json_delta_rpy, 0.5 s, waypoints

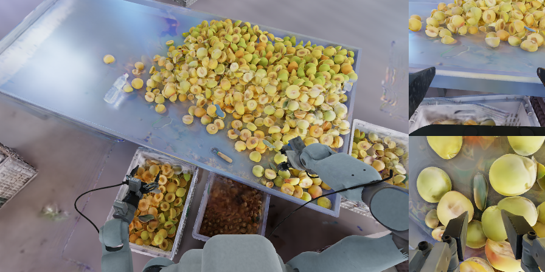R 451 -280 479, 23 11 -97, 41 -91 0, 37. L 420 328 546, 93 -27 -25, -27 -96 1, 101. Camera 73 59 1528, 46 2 -89, 0 -100 -2

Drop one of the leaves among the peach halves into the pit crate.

{"right": {"position": {"x": 11.9, "y": 9.5, "z": -19.3}, "rotation": {"roll": -2.0, "pitch": 4.6, "yaw": 1.0}}}
